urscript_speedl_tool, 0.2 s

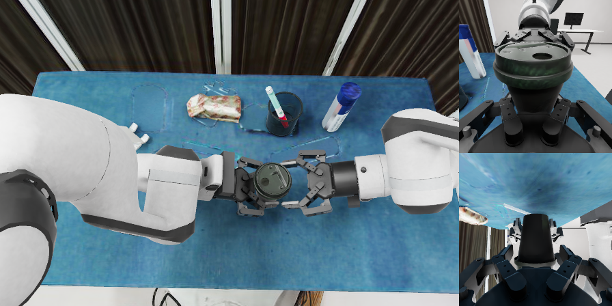R 126 716 223, -94 34 1, -1 -1 -100, 85. L 108 766 225, 94 35 -2, -2 0 -100, 59. Camera 845, 0 92 39, 100 0 0

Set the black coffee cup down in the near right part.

speedl(in_tool([0.001, 0.000, 0.079, 0.00, 0.00, 0.00]), a=5) # right
rq_move(1) # right
speedl(in_tool([0.000, 0.000, 0.000, 0.00, 0.00, 0.00]), a=5) # left
rq_move(77) # left
